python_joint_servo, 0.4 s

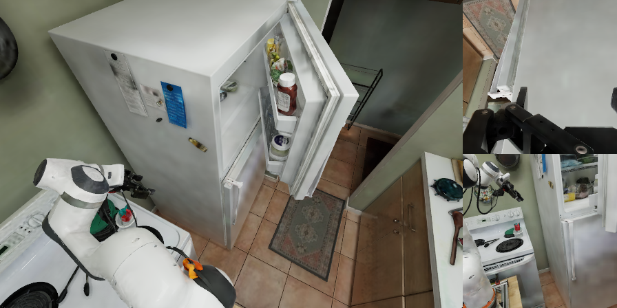R joints 13 -1 57 -94 -36 88 93, 458 -326 341, -27 -52 -81, 92 -38 -6, 88. Camera -2 -45 1056, 24 -59 -77, -93 -38 1
arm.servo_j([0.232, -0.025, 1.003, -1.637, -0.626, 1.544, 1.616])
arm.gripper.move(0.088)

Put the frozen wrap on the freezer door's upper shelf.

arm.servo_j([0.490, 0.268, 1.044, -1.684, -0.935, 1.585, 2.132])
